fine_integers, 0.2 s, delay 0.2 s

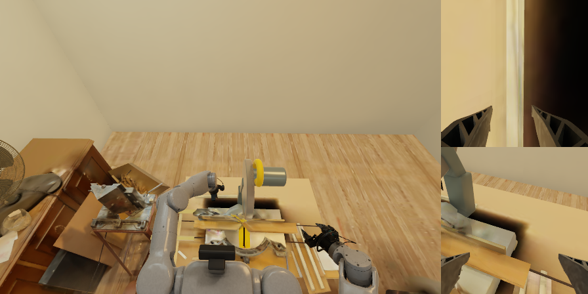R 249 -419 299, 76 25 -60, 33 -94 2, 78. L 545 51 40, 16 -14 -98, -99 -4 -16, 34. Camera -80 -26 1239, 66 4 -75, 3 -100 -2
24876,-41908,29869,-26532,-4625,-13384,7840,54467,5085,4028,-22263,21732,-3415,3445

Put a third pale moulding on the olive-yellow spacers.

24877,-41908,29869,-26532,-4625,-13384,7840,54583,5038,3156,-22505,21923,-2951,3554
